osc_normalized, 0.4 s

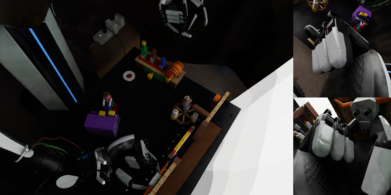R 604 -153 83, 94 -3 -34, -6 -100 -6, 19, tips 38 94 69, 39 50 73, 24 75 5, 40 72 -8, 55 71 -20. L 460 272 217, 84 -8 -54, -31 -89 -35, 38, tips 17 -104 82, 17 -40 84, 14 -73 18, 31 -74 7, 48 -74 -3. Camera 628 -214 665, -28 38 -88, 80 59 0

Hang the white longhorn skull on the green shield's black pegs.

[0.001, 0.000, 0.002, -0.008, 0.006, -0.004, 0.32, 0.000, 0.012, 0.003, 0.000, -0.013, 0.004, 0.000, 0.000, 0.000, 0.000, 0.000, 0.000, 0.000, 0.000, 0.000, 0.000, 0.000, 0.000, 0.000, 0.000, 0.000, 0.09, 0.000, 0.000, 0.000, 0.000, 0.000, 0.000, 0.000, 0.000, 0.000, 0.000, 0.000, 0.000, 0.000, 0.000, 0.000]
